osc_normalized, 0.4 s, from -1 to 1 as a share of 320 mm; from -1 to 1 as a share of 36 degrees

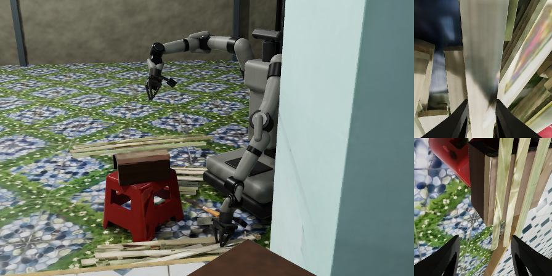R 445 -307 537, 38 38 -84, 17 87 47, 47. L 451 284 50, 33 13 -94, -2 99 12, 25. Camera 1286 1455 1032, -52 -78 -34, -84 55 0

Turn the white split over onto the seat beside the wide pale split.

[0.000, 0.000, 0.000, 0.000, 0.000, 0.000, -0.06, 0.003, -0.002, 0.002, -0.003, -0.004, -0.001, 1.00]
